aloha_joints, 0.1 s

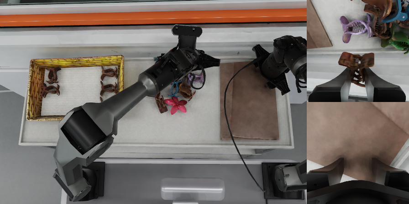R joints 5 103 -57 2 48 67, 310 -270 -60, 4 2 -100, 90 44 4, 51. L joints -48 115 -89 12 42 -45, 353 -54 17, 43 -25 -87, 23 96 -16, 20. Camera 3 0 846, 25 8 -96, -2 -100 -9
[-0.834, 2.000, -1.547, 0.214, 0.734, -0.779, 0.24, 0.086, 1.798, -0.999, 0.032, 0.845, 1.165, 0.59]

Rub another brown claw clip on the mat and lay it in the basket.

[-0.927, 2.006, -1.600, 0.017, 0.765, -0.805, 0.00, 0.088, 1.796, -0.988, 0.024, 0.873, 1.148, 0.58]
